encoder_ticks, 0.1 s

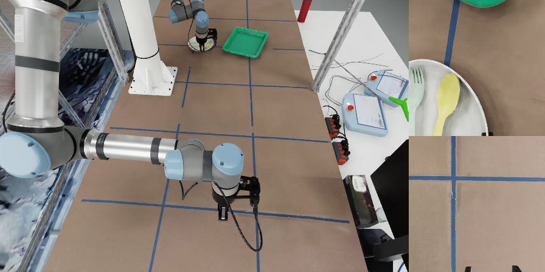R joints 90 -96 93 -87 130 2, 459 -855 197, 0 -8 -100, 0 -100 8, 47. L joints -18 -108 -110 -74 -101 -84, 267 317 26, -6 37 -93, 16 -91 -38, 3. Camera 435 -1116 982, -7 58 -81, 100 9 -2
3068,961,3110,1062,3526,2075,47,1842,819,800,1202,903,1088,3

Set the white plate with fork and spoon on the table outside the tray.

3068,961,3110,1062,3526,2075,46,1842,818,802,1201,903,1088,2
